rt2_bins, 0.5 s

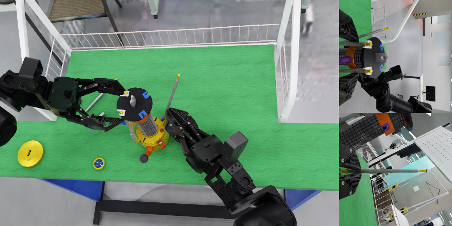R 476 -41 116, 73 69 2, 62 -65 -44, 6. L 442 36 217, -5 -96 -26, -100 5 0, 57. Camera 160 -200 874, 38 19 -91, 10 -98 -16

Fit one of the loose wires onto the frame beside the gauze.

0 123 133 131 93 96 130 255 128 128 128 128 128 128 211
